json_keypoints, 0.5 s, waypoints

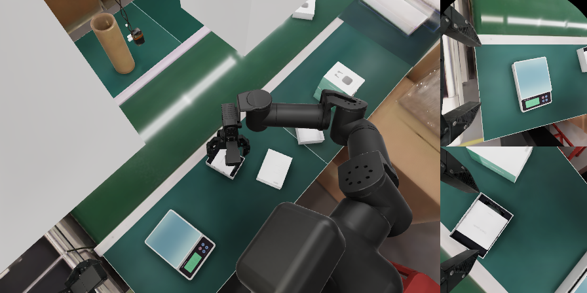R 376 -196 50, -15 13 -98, 66 75 0, 108. L 341 334 160, -3 -37 -93, -100 9 0, 108. Camera 166 59 1075, 24 -25 -94, -72 -69 0
{"right": {"points": [393.7, -211.6, 167.2, 333.7, -243.5, 49.4, 418.7, -147.8, 49.7]}, "left": {"points": [344.9, 379.0, 271.6, 277.5, 340.5, 159.9, 404.8, 328.3, 160.5]}}

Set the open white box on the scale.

{"right": {"points": [403.0, -193.5, 181.9, 376.2, -255.9, 64.0, 386.3, -128.3, 63.7]}, "left": {"points": [344.8, 378.9, 271.4, 277.4, 340.4, 159.7, 404.8, 328.2, 160.3]}}
